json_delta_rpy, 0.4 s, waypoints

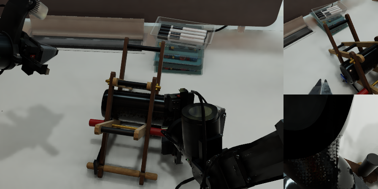R 491 -61 81, 88 36 -32, -35 1 -94, 68. L 471 164 243, 71 -52 -47, -59 -81 0, 0. Camera -28 -56 625, 72 7 -69, 10 -100 0

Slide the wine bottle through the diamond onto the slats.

{"right": {"position": {"x": 0.5, "y": -0.2, "z": -4.1}, "rotation": {"roll": 0.4, "pitch": 0.0, "yaw": 0.0}, "grip": 0.37}, "left": {"position": {"x": 0.0, "y": 0.0, "z": -0.1}, "rotation": {"roll": 0.0, "pitch": -0.1, "yaw": 0.0}}}
